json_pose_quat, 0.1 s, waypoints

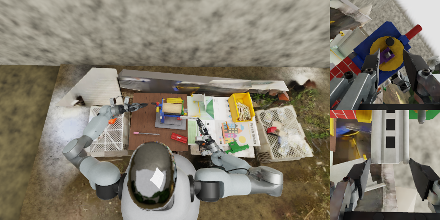R 397 -255 181, 89 45 7, -7 0 100, 50. L 474 111 254, 13 -98 16, -65 4 76, 29. Camera 63 -34 1337, 33 1 -94, 3 -100 0
{"right": {"position": [0.397, -0.255, 0.181], "rotation": [0.392, 0.347, 0.589, 0.616], "gripper": 0.050}, "left": {"position": [0.474, 0.111, 0.254], "rotation": [0.699, 0.623, -0.176, 0.305], "gripper": 0.029}}

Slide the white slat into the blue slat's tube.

{"right": {"position": [0.397, -0.249, 0.180], "rotation": [0.390, 0.348, 0.589, 0.616], "gripper": 0.037}, "left": {"position": [0.474, 0.111, 0.255], "rotation": [0.701, 0.621, -0.172, 0.306], "gripper": 0.030}}
